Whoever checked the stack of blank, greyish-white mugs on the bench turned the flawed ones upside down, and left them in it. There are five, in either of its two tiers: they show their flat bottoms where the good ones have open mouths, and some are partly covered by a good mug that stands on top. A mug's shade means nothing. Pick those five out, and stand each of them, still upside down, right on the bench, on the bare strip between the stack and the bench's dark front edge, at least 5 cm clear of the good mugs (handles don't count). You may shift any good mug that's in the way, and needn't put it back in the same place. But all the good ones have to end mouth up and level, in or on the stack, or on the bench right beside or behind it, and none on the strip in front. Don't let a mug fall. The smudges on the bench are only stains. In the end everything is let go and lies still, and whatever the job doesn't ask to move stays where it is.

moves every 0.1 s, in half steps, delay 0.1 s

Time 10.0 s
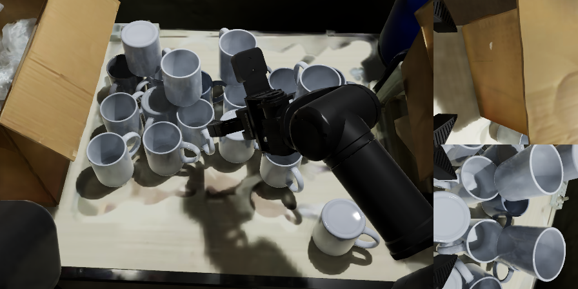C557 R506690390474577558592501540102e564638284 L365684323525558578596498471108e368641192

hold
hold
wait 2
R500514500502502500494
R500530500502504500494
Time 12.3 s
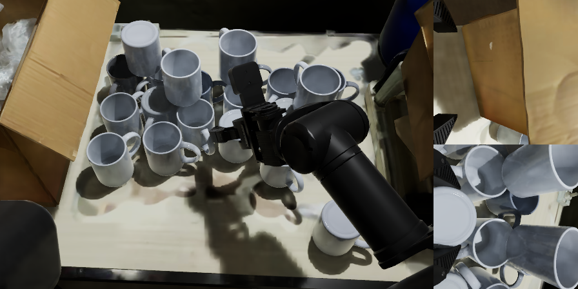C557 R506699391476577559593500538081e562642283 L365684323525558578596498471108e368641192

R500500500500500500490
R500500500500500500490
R498484500
R496470499500496500490
R494442501502492500490
R495420505504492501490
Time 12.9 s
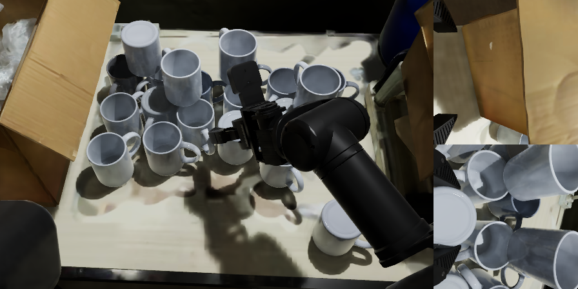C557 R505697389475578557592500540081e562641284 L365684323525558578596498471108e368641192

R493410507504492501490
R493412507504492499490
R494412501504482499490
R493412495504474501490
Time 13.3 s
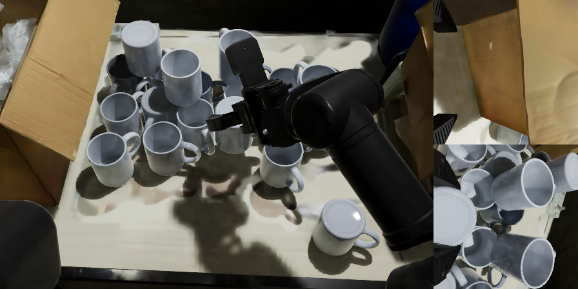C557 R503683388470578555588501547081e564636286 L365684323525558578596498471108e368641192

R500428484506464499490
R503444473506456499490
R505464461504450498490
R503474457502446498490
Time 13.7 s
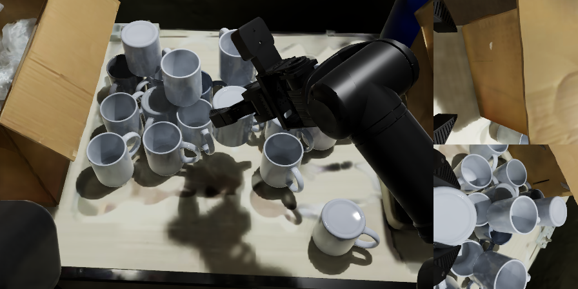C557 R502671383454576545571502570081e569626284 L365684323525558578596498471108e368641192

R501486447502440498490
R500494437502434498490
R500518421502438498490
R495532414502444498490
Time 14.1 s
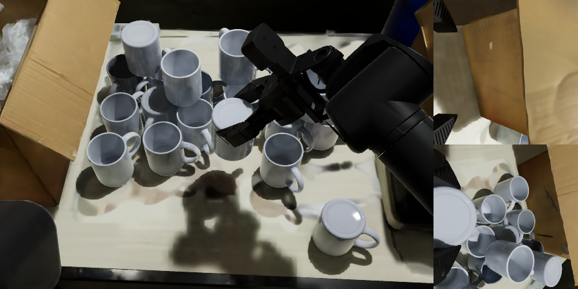C557 R500668370439576521532500595081e575618278 L365684323525558578596498471108e368641192

R490556403498466498490
R486566403498486500490
R483572401498510500490
R486574405498530500490
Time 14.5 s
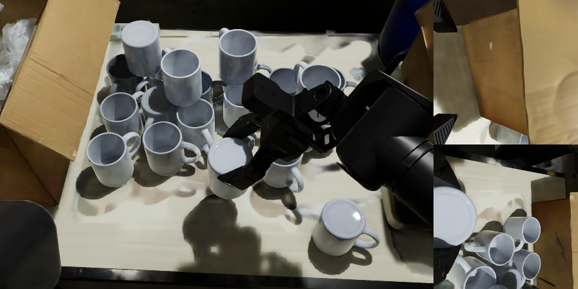C557 R498678353436576510514499599081e578611270 L365684323525558578596498471108e368641192

R488574409496538499490
R490574419494538499490
R491562445496526501490
R493554463496514501490
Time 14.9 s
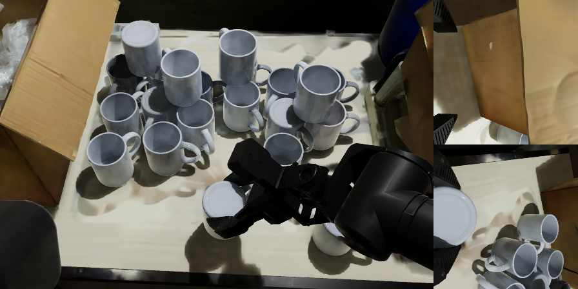C557 R496692339441576526539499592081e580598262 L365684323525558578596498471108e368641192

R496536486498506500490
R493522495
R498510502
R500504502
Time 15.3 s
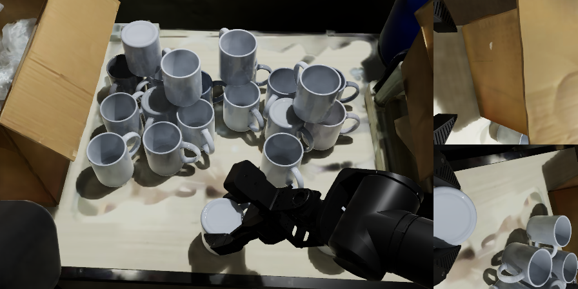C557 R495699335442577527543500590081e580600262 L365684323525558578596498471108e368641192

hold
hold
R498500502502500500522
R498498502502500500522
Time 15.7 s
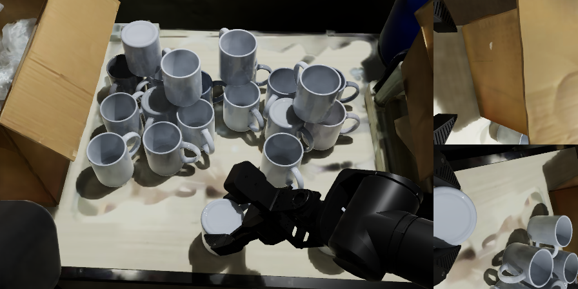C557 R495699335442577527543500590081e580600262 L365684323525558578596498471108e368641192

R500484500500500500519
R500472500500500500508
R502438504
R502414502
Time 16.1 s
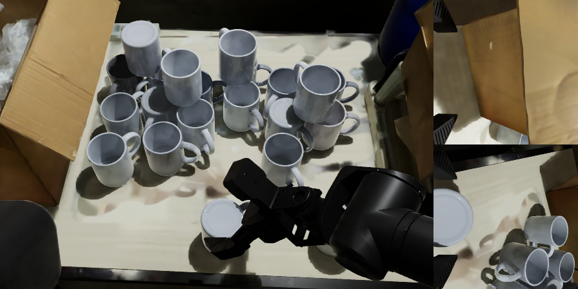C557 R495695335442577527543501590102e580596261 L365684323525558578596498471108e368641192

R503400506
R502398504
R500416518501498496500
R498436531501496494500
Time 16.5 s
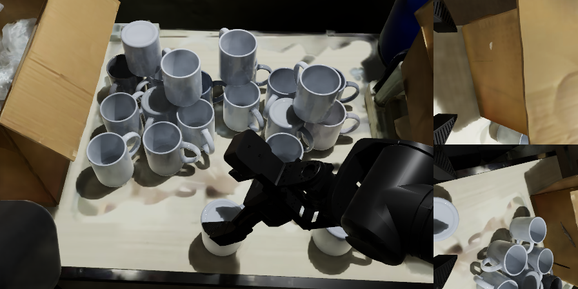C557 R495677335442577527543501590102e579585259 L365684323525558578596498471108e368641192

R489454554499494496500
R485466571499494494500
R481478569499494496500
R482482547
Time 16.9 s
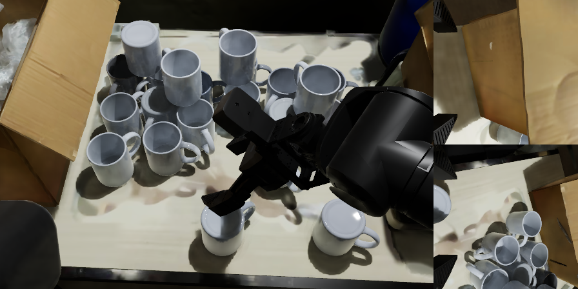C557 R494670344446581522538501592102e579598265 L365684323525558578596498471108e368641192

R478482551502496502500
R482490579499490490500
R465490605496486488500
R461486618496484486500
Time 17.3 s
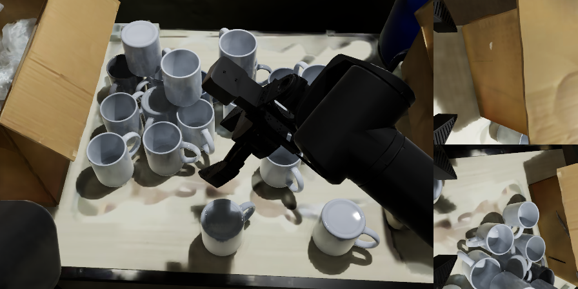C557 R491669357448584518534501594102e572622281 L365684323525558578596498471108e368641192

R467492621496484484500
R469494621498482482500
R471496621498482482500
R473496618498486482500
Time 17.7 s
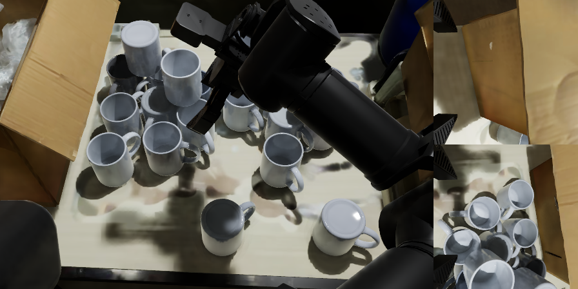C557 R485668381456589509521501598102e556621305 L365684323525558578596498471108e368641192

R475498616498488484500
R479496602498490488500
R485498587499494492500
R490498560499498494500
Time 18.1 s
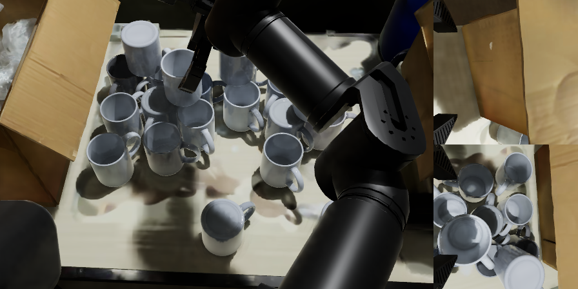C557 R480668402464593504512500599102e538615320 L365684323525558578596498471108e368641192

R493498541
R497496521
R501498508
hold
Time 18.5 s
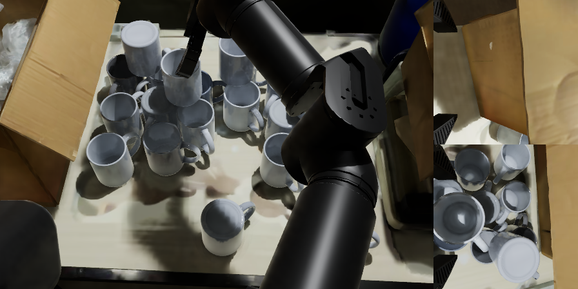C557 R479668409466594504512501599102e529612324 L365684323525558578596498471108e368641192

hold
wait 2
R494518501
R490536501
R486548502
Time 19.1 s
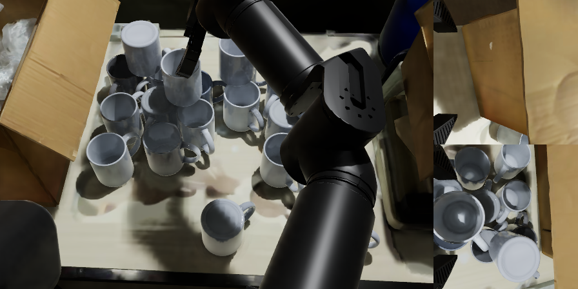C557 R478670409466594504512500599102e528613324 L365684323525558578596498471108e368641192

R488546502
R492528501
R498512500
hold
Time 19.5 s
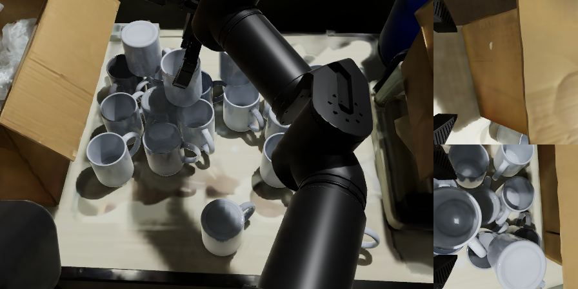C557 R477677409466594503512501599102e526616324 L365684323525558578596498471108e368641192

hold
hold
R500500500502500500468
R500500500500500500468
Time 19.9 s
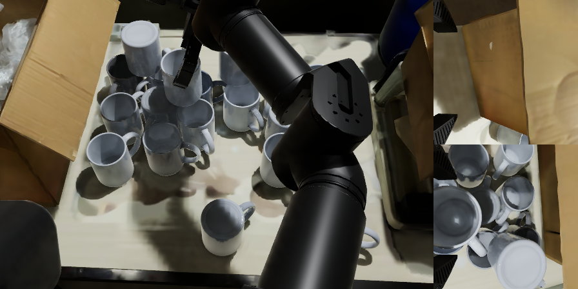C557 R476677409466594504512500599100e526616324 L365684323525558578596498471108e368641192

R500502500500500500472
R502500500500500500487
R500500500500500500488
R500500500500500500488
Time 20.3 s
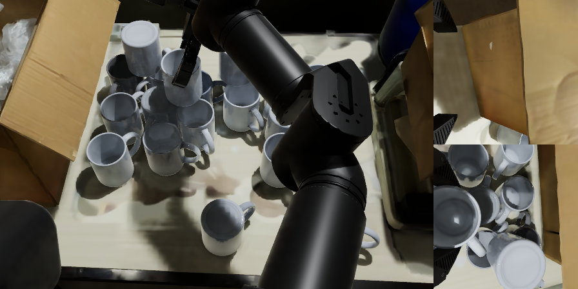C557 R476677410466594504511500599082e527616324 L365684323525558578596498471108e368641192

R502500500500500500488
R505488495
R509476491
R529470472
R547468458502502500490
R572478432500506500490
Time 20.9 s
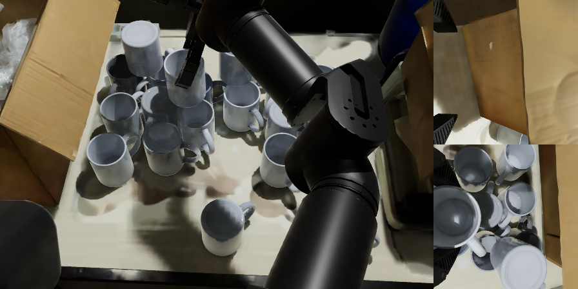C557 R480673406467594504512500599082e533616322 L365684323525558578596498471108e368641192

R582486415500506502490
R589492410500506502490
R589498410500506500490
R577512424
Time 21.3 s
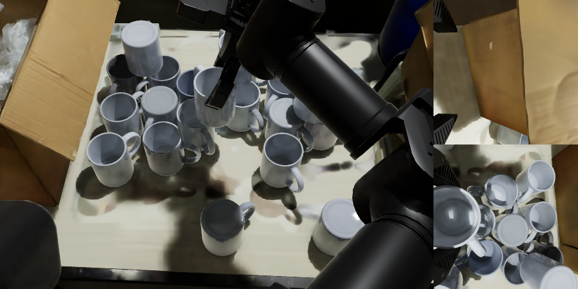C557 R496671389466594505516500599082e552619309 L365684323525558578596498471108e368641192

R563526438500504500490
R536550463
R518568480
R503590490
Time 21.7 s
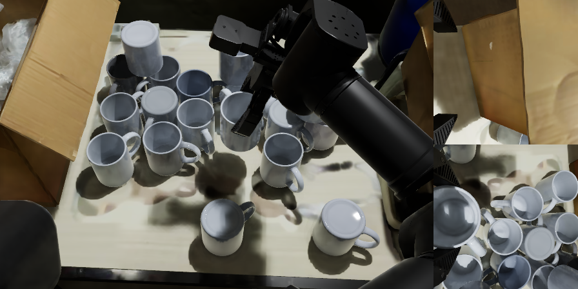C557 R507678379467594506518500598082e563621298 L365684323525558578596498471108e368641192

R503604494
R501590496
R499570496
R498540500
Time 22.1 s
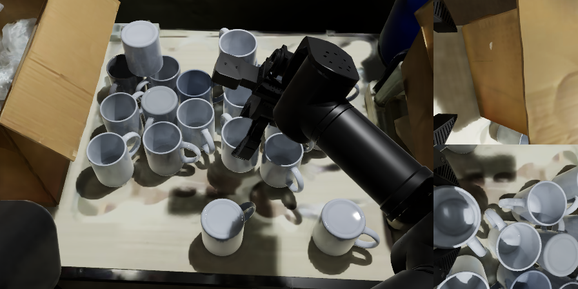C557 R507697378467594506518501598082e562628295 L365684323525558578596498471108e368641192

R498524500
R499508504
hold
hold
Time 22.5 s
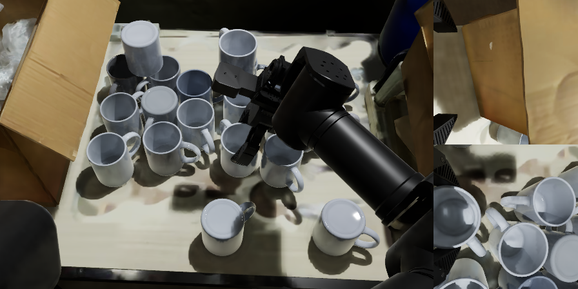C557 R507701378467594506518500598082e561630295 L365684323525558578596498471108e368641192

hold
hold
R502500500500500500520
R502500500500500500520
R502482500500500500517
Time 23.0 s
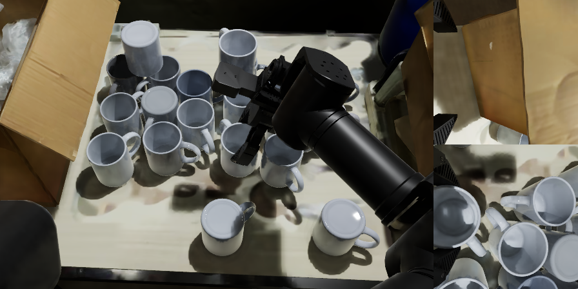C557 R507701378466594506518500598088e561630295 L365684323525558578596498471108e368641192

R500466500500500500508
R489446509502504504500
R476436517503508508500
R444442533504514514500
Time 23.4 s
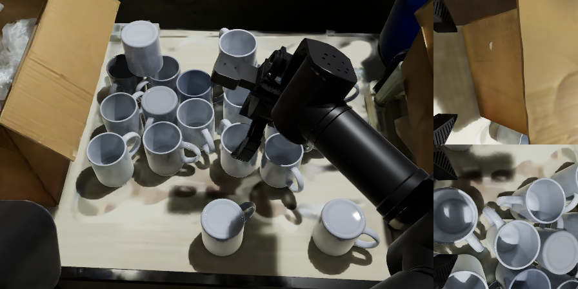C557 R506695379465594507520500598102e561630296 L365684323525558578596498471108e368641192

R415452547504516518500
R397466560507520521500
R394472568507526523500
R396470572508528527500
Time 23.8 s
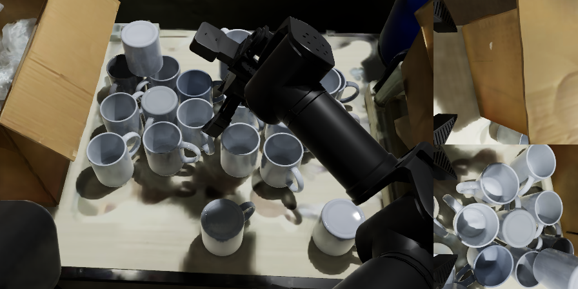C557 R490686390456588517534499594102e552633303 L365684323525558578596498471108e368641192

R403466575510528527500
R416460583511528527500
R420456585511528527500
R429454588511526523500
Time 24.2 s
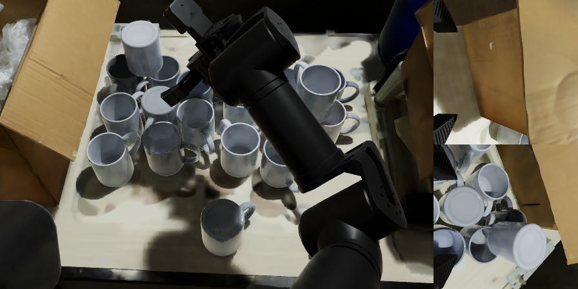C557 R472679407446577534552499585102e536640310 L365684323525558578596498471108e368641192

R431452590513524521500
R440452582512518517500
R446456569508514513500
R464468549505508507500
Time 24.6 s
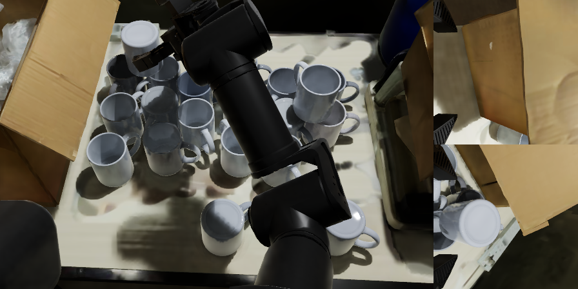C557 R460671424444567548565500576102e521642315 L365684323525558578596498471108e368641192

R472474534505504505500
R490486517
R495492507
R500494502
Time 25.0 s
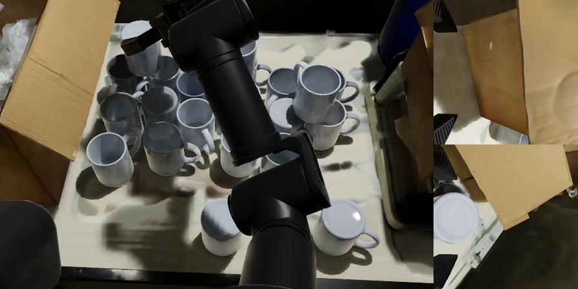C557 R455667430443564552567500574102e515639318 L365684323525558578596498471108e368641192

R500496502
R500496500
R500496500
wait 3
R495506507
R489514511
R480528517498496500500
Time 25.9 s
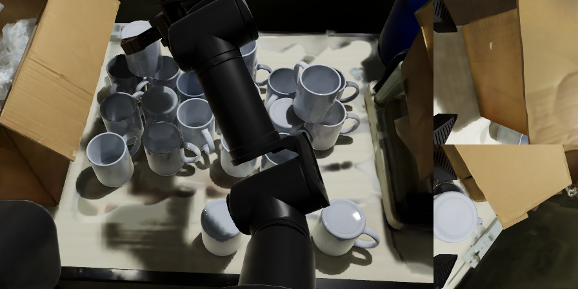C557 R455668431443564552568500574102e514639318 L365684323525558578596498471108e368641192

R475536521
R478534517500496498500
R483524510e497484508
R492512503e507486507
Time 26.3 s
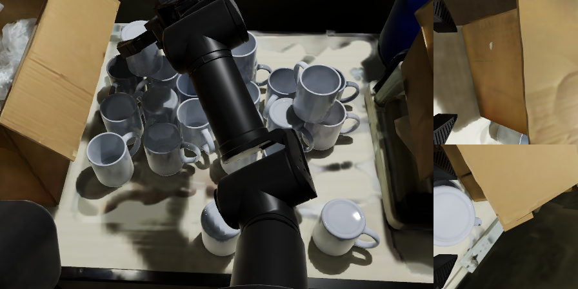C557 R450674434442564551566500575102e510637320 L365684323525558578596498471108e368641192

R502504502
hold
hold
hold
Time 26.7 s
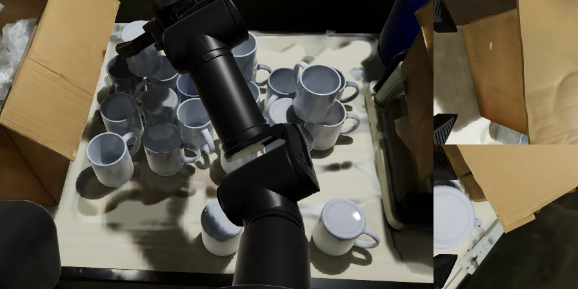C557 R450675435442564550566500575102e511635320 L365684323525558578596498471108e368641192

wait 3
R500500500500500500468
R500500500500500500468
R500500500500500500473
R500500500500500500488
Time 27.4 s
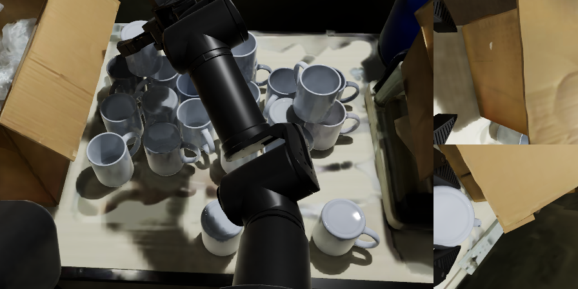C557 R450675435442564550566500575082e511635320 L365684323525558578596498471108e368641192

R500500500500500500488
R500500500500500500488
R509492495
R519484490
R540480479
R552478469
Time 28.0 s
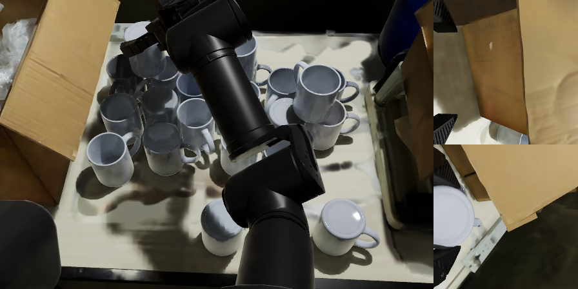C557 R453674433443565550566500575082e514636319 L365684323525558578596498471108e368641192

R564484466
R564486464
R568478461
R571468459
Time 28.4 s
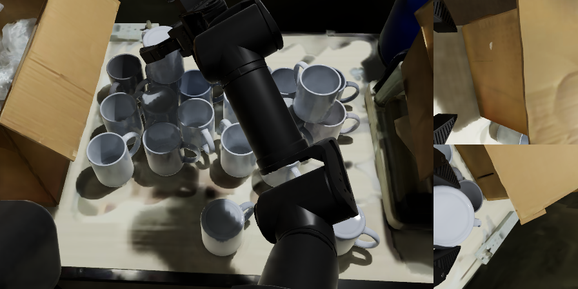C557 R465671426443565550566500575082e525640315 L365684323525558578596498471108e368641192

R566444465
R555426471
R532400482
R515382492
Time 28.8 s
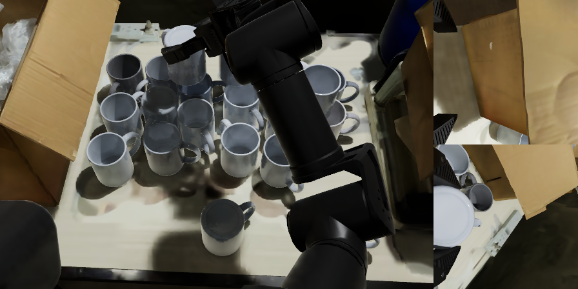C557 R477662418443566549566501575082e535639311 L365684323525558578596498471108e368641192

R494392485
R484414472
R473460445
R465484428
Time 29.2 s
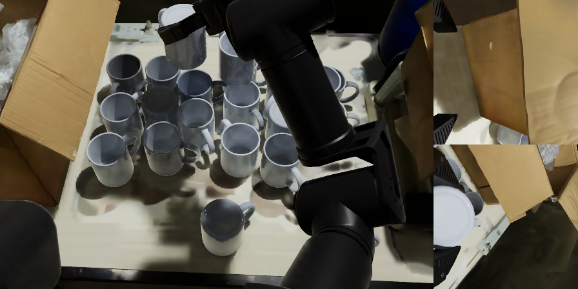C557 R476646413443565550566500575082e537635313 L365684323525558578596498471108e368641192

R452520407
R449540400
R449548398
R461546400
